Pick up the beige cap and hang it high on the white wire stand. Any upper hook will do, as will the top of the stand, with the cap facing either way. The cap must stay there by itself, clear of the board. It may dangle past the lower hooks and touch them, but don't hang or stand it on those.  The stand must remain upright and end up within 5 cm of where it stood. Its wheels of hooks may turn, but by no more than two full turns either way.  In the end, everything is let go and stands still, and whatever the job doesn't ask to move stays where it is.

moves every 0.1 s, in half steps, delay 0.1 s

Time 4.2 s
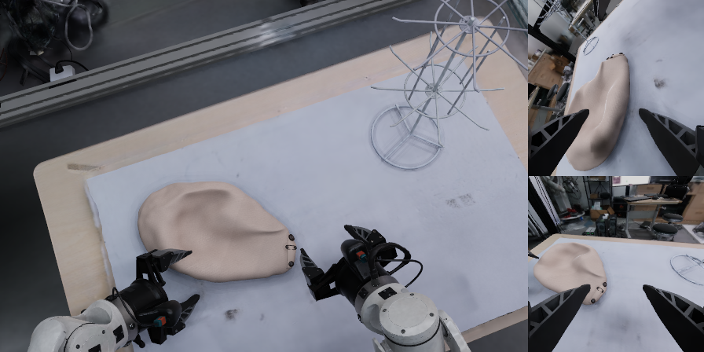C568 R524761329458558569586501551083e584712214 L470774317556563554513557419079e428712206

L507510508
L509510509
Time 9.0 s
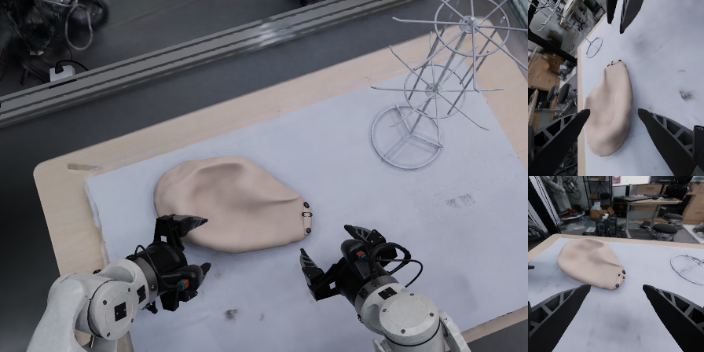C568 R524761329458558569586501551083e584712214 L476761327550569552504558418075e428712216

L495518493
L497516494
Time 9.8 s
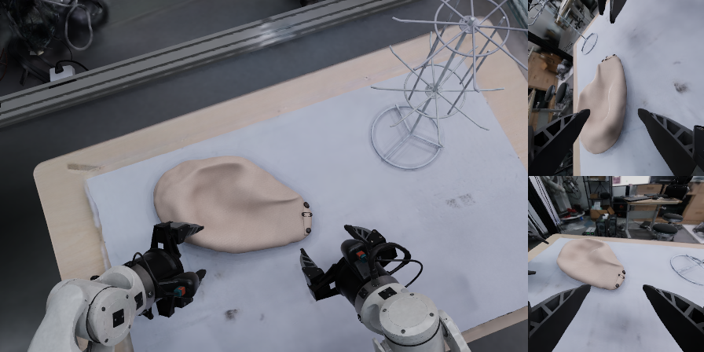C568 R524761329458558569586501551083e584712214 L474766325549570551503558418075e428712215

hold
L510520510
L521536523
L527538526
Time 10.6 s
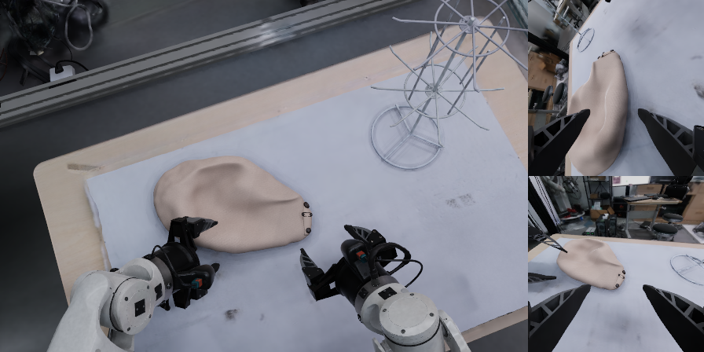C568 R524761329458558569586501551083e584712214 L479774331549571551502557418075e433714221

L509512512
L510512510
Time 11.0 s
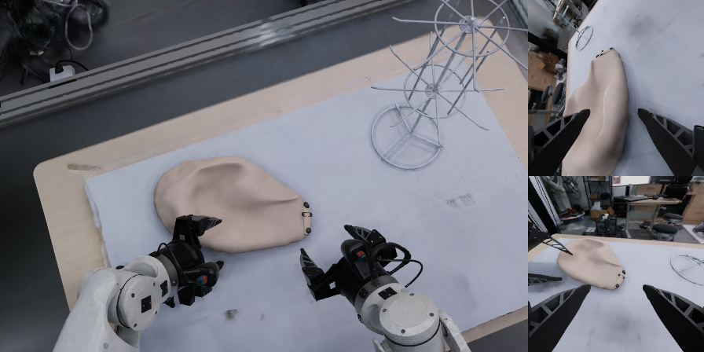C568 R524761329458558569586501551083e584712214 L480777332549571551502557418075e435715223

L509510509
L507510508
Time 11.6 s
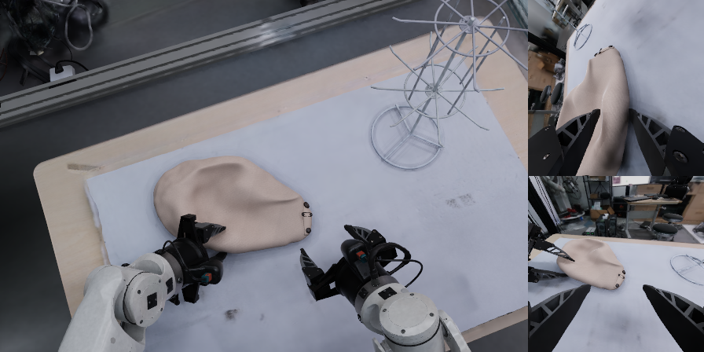C568 R524761329458558569586501551083e584712214 L482779334549571551502557418042e436715225

L502498501500500500462
L502498501500500500462
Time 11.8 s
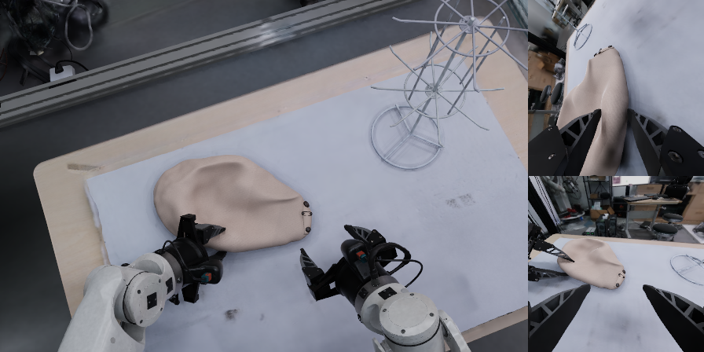C568 R524761329458558569586501551083e584712214 L482779334549571551502557418039e436715225

L502498501500500500462
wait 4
L507476504
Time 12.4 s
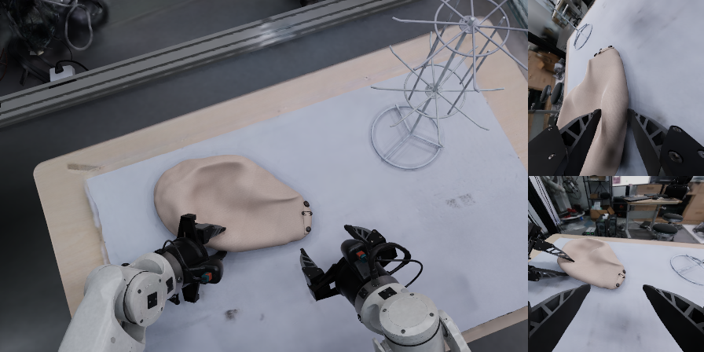C568 R524761329458558569586501551083e584712214 L482779334549571551502557418039e436715225

L511450504
L519416506
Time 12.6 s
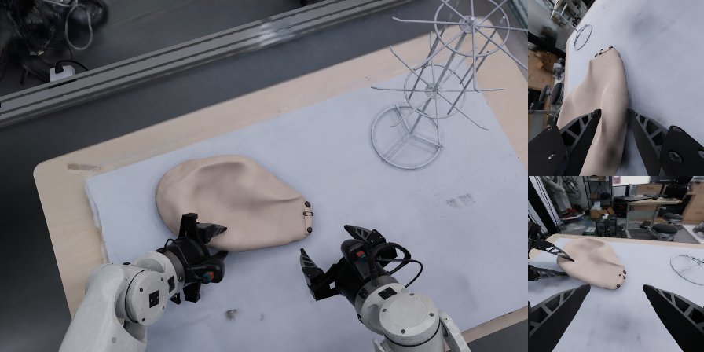C568 R524761329458558569586501551083e584712214 L483777334549571550502557418039e436715225

L519398506
L514430508
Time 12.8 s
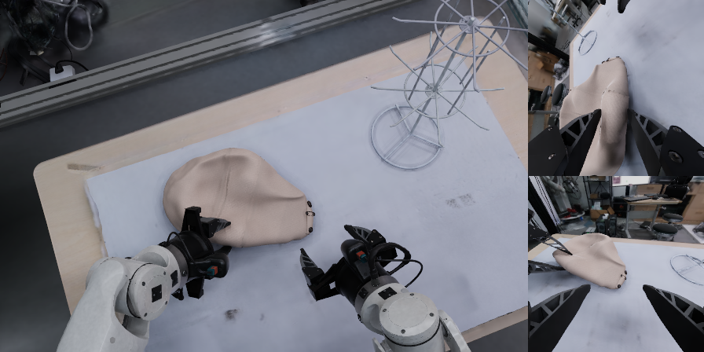C568 R524761329458558569586501551083e584712214 L485768334549572550502556417039e435714225

L502472505
L494502499
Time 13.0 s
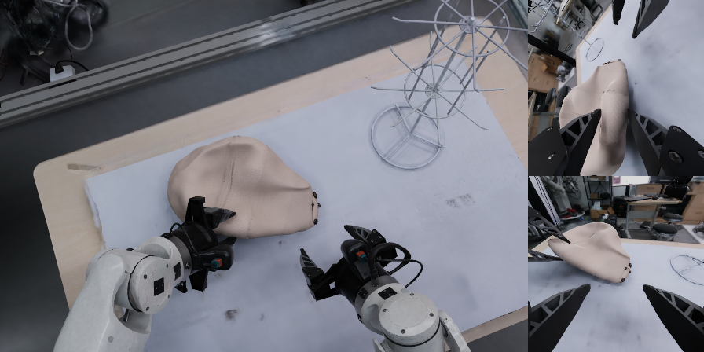C568 R524761329458558569586501551083e584712214 L487762335549571551502558418039e434714226

L496502500
hold
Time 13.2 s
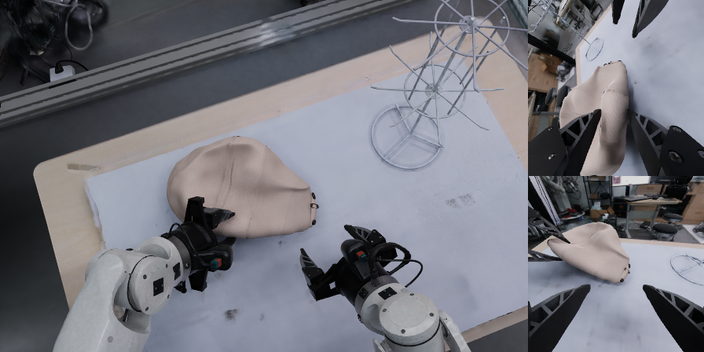C568 R524761329458558569586501551083e584712214 L487762335549571551502557418039e434714226

L496502500
hold
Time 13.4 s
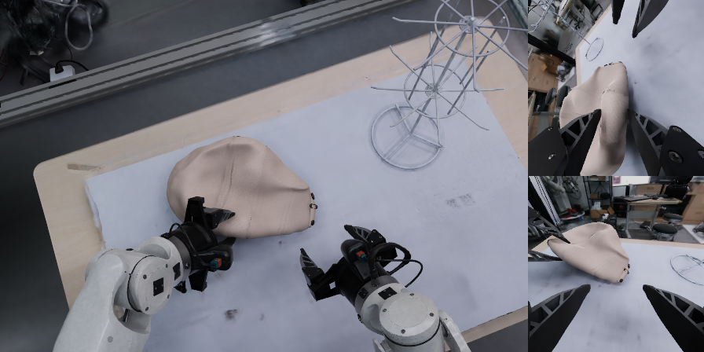C568 R524761329458558569586501551083e584712214 L486762335549571551502557418039e434714226

hold
hold
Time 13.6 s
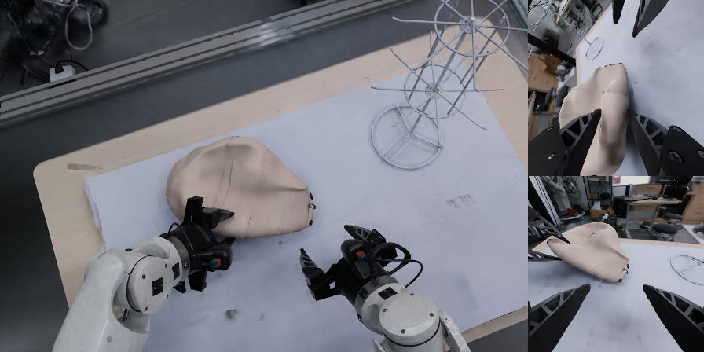C568 R524761329458558569586501551083e584712214 L486762335549571551502557418039e434714225

hold
hold
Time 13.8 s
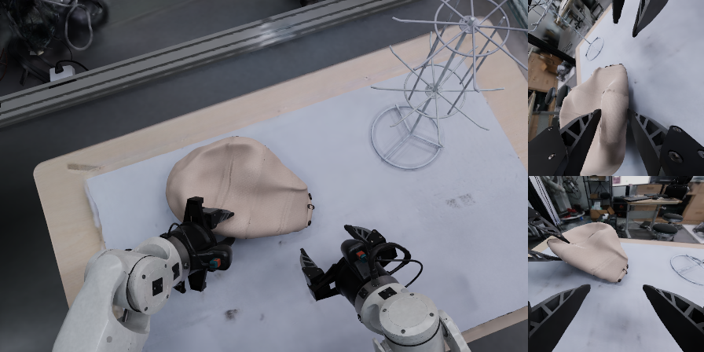C568 R524761329458558569586501551083e584712214 L486762335549571551502557418039e434714225

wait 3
L507470499501500498490
L515440497
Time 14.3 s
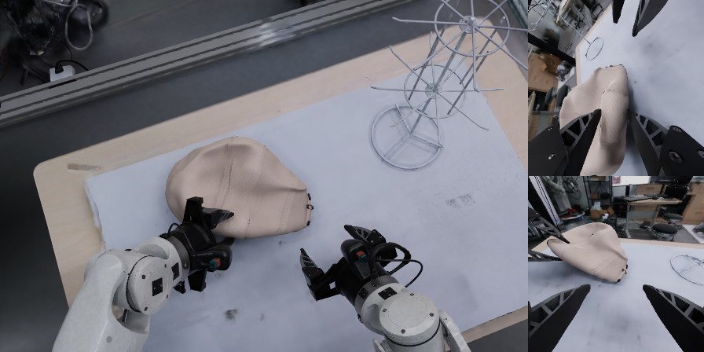C568 R524761329458558569586501551083e584712214 L486761335549571551502557418039e434714225

L525406500
L530390500
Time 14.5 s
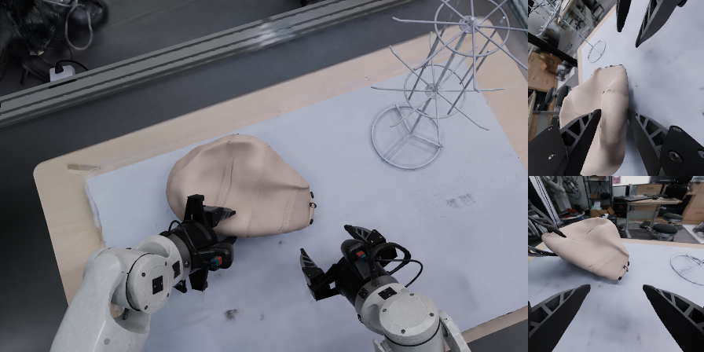C568 R524761329458558569586501551083e584712214 L488755334549571550503556417039e434713226

L532380500
L536382497
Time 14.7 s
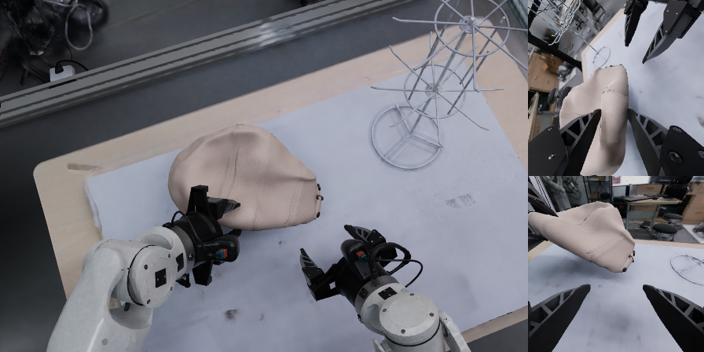C568 R524761329458558569586501551083e584712214 L490745334549571550503556417039e433712228

L538382498
L537382495
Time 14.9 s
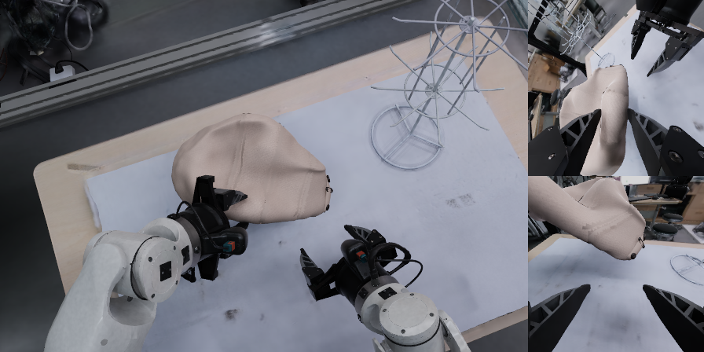C568 R524761329458558569586501551083e584712214 L493734333549571550503556417039e433711231

L535382494
L538384494
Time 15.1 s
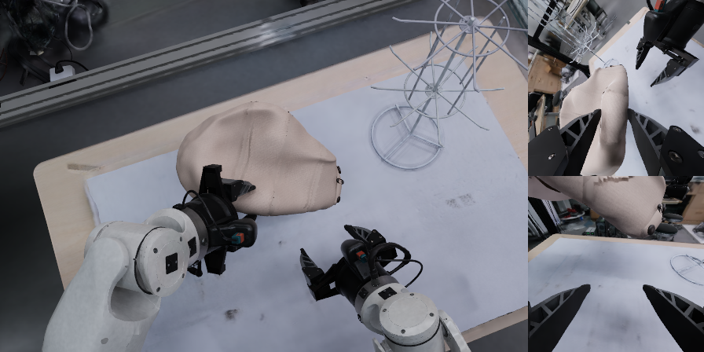C568 R524761329458558569586501551083e584712214 L496722333549571550503556417039e433709236

L538386494
L539386492e476436567
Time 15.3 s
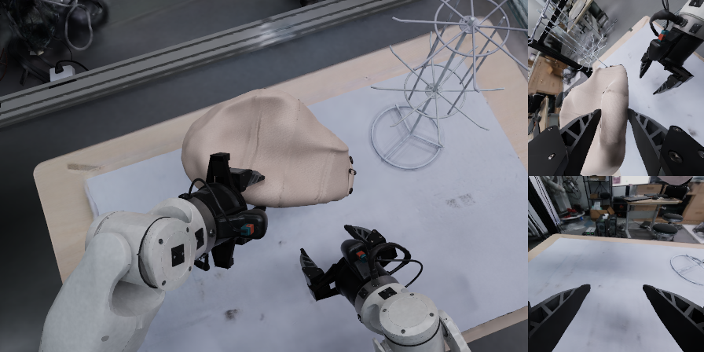C568 R524761329458558569586501551083e584712214 L500711332549571550504556417039e432706242

L539388492e470422570
L533390494
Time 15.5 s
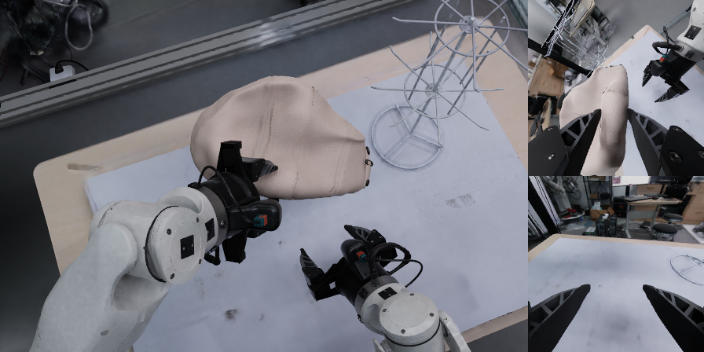C568 R524761329458558569586501551083e584712214 L504700331550570551504556418039e431699249

L542392494
L547392494
